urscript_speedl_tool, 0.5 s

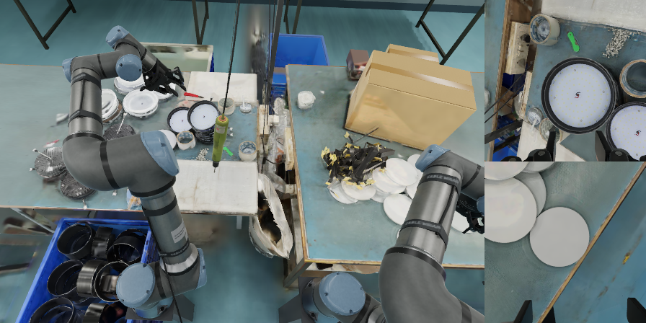R 698 806 321, 8 99 -13, 54 -15 -83, 87. L -242 759 866, 51 85 14, -83 53 -20, 41. Camera 1072, 2 83 56, 100 -3 0

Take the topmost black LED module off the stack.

speedl(in_tool([0.011, -0.027, 0.104, 0.00, 0.02, -0.14]), a=5) # right
rq_move(1) # right
speedl(in_tool([0.008, 0.050, 0.074, 0.00, 0.00, 0.00]), a=5) # left
rq_move(137) # left
